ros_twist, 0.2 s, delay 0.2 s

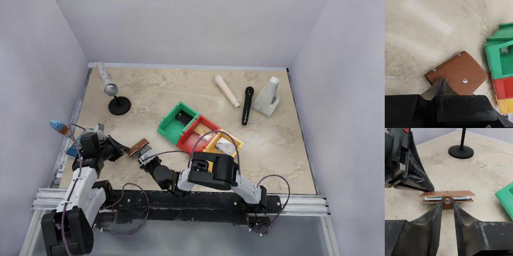R 191 179 73, 75 66 0, 66 -75 6, 19. L 220 261 43, 71 -27 -65, 30 -72 62, 0. Camera -164 -41 950, 48 1 -88, 2 -100 1

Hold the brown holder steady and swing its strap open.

right_twist: {linear: {x: 0.000, y: -0.001, z: 0.005}, angular: {x: 0.00, y: 0.00, z: 0.00}}
right_gripper: {position: 0.005}
left_twist: {linear: {x: -0.002, y: 0.000, z: 0.006}, angular: {x: 0.00, y: 0.00, z: 0.00}}
left_gripper: {position: 0.000}
